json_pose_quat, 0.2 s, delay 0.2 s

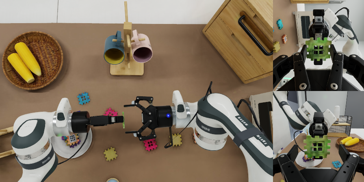R 489 42 242, -5 100 -1, 100 5 -1, 87. L 488 52 243, 5 -100 -1, 1 0 100, 52. Camera 487 4 911, 15 -1 -99, -2 -100 1
{"right": {"position": [0.489, 0.042, 0.242], "rotation": [0.511, -0.492, -0.514, -0.482], "gripper": 0.087}, "left": {"position": [0.488, 0.052, 0.243], "rotation": [0.705, 0.709, 0.019, 0.015], "gripper": 0.052}}

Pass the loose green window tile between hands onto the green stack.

{"right": {"position": [0.489, 0.041, 0.245], "rotation": [0.513, -0.490, -0.509, -0.489], "gripper": 0.047}, "left": {"position": [0.487, 0.053, 0.243], "rotation": [0.703, 0.710, 0.021, 0.015], "gripper": 0.042}}
